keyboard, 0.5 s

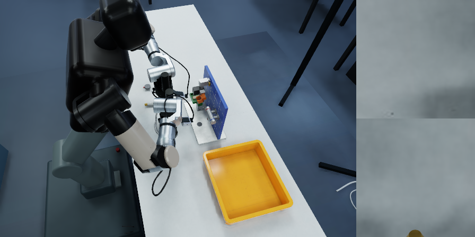R -41 1046 669, 0 100 8, 27 8 -96, 17. L -69 1023 812, 5 100 -6, 18 -7 -98, 27. Camera 1114, 0 81 59, 100 0 0

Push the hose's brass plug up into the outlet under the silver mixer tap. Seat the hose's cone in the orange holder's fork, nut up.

R> d54 r2 w10 i12 q4 l19 x17 L> d30 r37 s7 i1 e3 l25 x27
